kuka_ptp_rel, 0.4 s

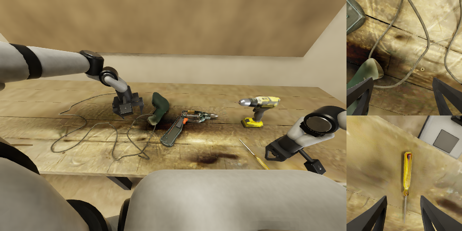R joints -89 79 -113 -104 -106 -45 9, 274 -369 76, 1 0 -100, -41 91 0, 44. L joints -82 56 -83 -80 -16 -56 -60, 438 250 160, -10 -6 -99, -32 95 -3, 81. Torso joints 709. Base. Camera 62 61 543, 69 -1 -72, 0 -100 1

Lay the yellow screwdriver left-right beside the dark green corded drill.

R: PTP_REL {A1 6.18, A2 -3.28, A3 0.04, A4 1.90, A5 3.60, A6 3.76, A7 -4.76}
R: GRIP(45.0)
L: GRIP(81.4)
